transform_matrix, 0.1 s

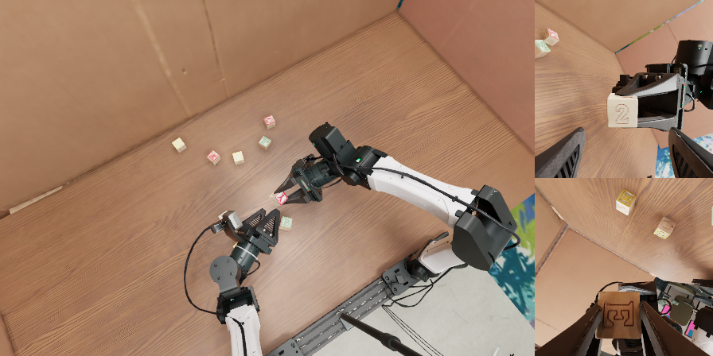R 347 -11 186, 13 88 -46, -87 -12 -48, 29. L 323 45 190, 47 -88 -8, -42 -31 85, 64. Camera 199 127 958, 26 -16 -95, -53 -85 0
right matrix: 0.475 -0.871 0.125 0.347 -0.459 -0.124 0.880 -0.011 -0.751 -0.476 -0.458 0.186; gripper: 0.029
left matrix: 0.777 -0.423 0.466 0.323 0.362 -0.306 -0.881 0.045 0.515 0.853 -0.084 0.190; gripper: 0.064

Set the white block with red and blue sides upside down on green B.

right gripper: 0.018
left matrix: 0.775 -0.418 0.475 0.331 0.370 -0.310 -0.876 0.031 0.513 0.854 -0.086 0.186
